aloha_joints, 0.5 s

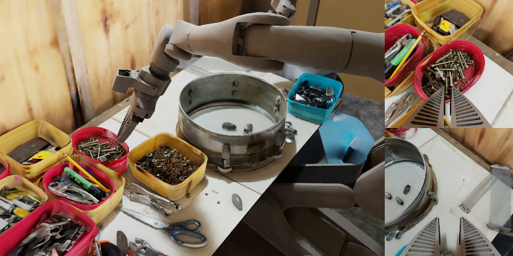R joints 47 -69 -130 -109 91 -61 13, 535 -263 216, 30 26 -92, 64 -77 0, 41. L joints -15 30 125 -66 -166 7 58, 721 290 99, 38 29 -88, 61 -79 0, 11. Camera 49 1015 881, 40 -68 -61, -86 -51 0
[-0.259, 0.519, 2.179, -1.157, -2.893, 0.116, 1.014, 0.09, 0.824, -1.212, -2.269, -1.899, 1.590, -1.067, 0.224, 0.34]

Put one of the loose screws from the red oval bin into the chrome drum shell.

[-0.234, 0.503, 2.185, -1.121, -2.880, 0.101, 0.998, 0.10, 0.824, -1.212, -2.269, -1.899, 1.590, -1.067, 0.224, 0.35]
